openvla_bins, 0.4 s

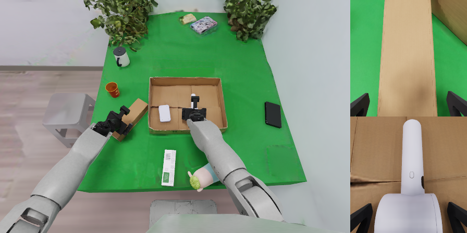R 107 -30 1029, 2 -26 97, 100 3 -1, 89. L -279 22 953, 20 -19 96, 80 60 -5, 89. Base. Head 0 63. Camera 946, 0 -45 -89

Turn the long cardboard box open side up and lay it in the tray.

128 128 128 128 128 128 253 124 127 137 128 128 128 255 128 128 128 128 128
